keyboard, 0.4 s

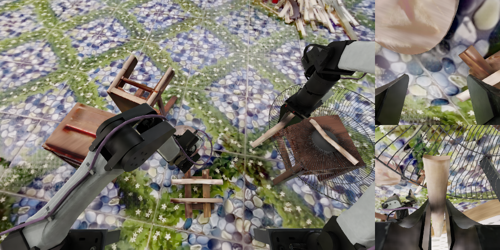R 334 511 286, 3 100 -8, 56 -8 -82, 19. L -39 782 240, 15 93 33, 71 13 -69, 86. Camera 875, 0 88 47, 100 0 0

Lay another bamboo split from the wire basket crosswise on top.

R> a44 f11 s7 q6 x19 L> a11 w16 i2 q6 l5
